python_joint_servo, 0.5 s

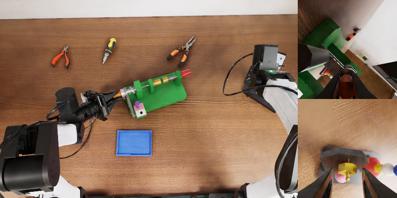R joints -6 100 64 -27 27 16, 398 -372 112, 37 -50 -78, -55 -80 26, 35. L joints 4 104 29 41 49 -103, 366 147 79, 59 -72 -36, 68 21 71, 15. Camera 39 34 883, 36 0 -93, -2 -100 -1
right.servo_j([-0.105, 1.737, 1.125, -0.467, 0.473, 0.287])
right.gripper.move(0.035)
left.servo_j([0.075, 1.812, 0.509, 0.710, 0.863, -1.801])
left.gripper.move(0.015)

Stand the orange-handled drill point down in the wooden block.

right.servo_j([-0.048, 1.630, 1.095, -0.584, 0.502, 0.349])
right.gripper.move(0.036)
left.servo_j([0.133, 1.791, 0.501, 0.654, 0.909, -1.744])
left.gripper.move(0.001)
